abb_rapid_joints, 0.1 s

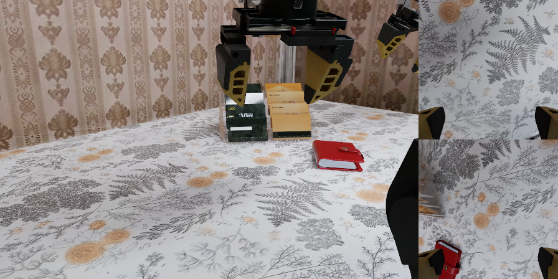R joints 5 62 54 -54 -3 46, 255 -277 169, 45 8 -89, -57 -74 -35, 79. L joints -21 73 63 -67 3 13, 227 208 160, 18 -12 -98, -57 -82 0, 79. Camera -8 536 228, 69 -65 -30, -69 -73 0
T_ROB_R: MoveAbsJ [4.9,62.4,53.6,-53.9,-2.9,46.0], vmax, fine, tool0;
T_ROB_R: g_MoveTo 79.1;
T_ROB_L: MoveAbsJ [-21.3,73.2,63.0,-67.2,2.9,13.3], vmax, fine, tool0;
T_ROB_L: g_MoveTo 79.0;

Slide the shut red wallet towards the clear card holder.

Stop;
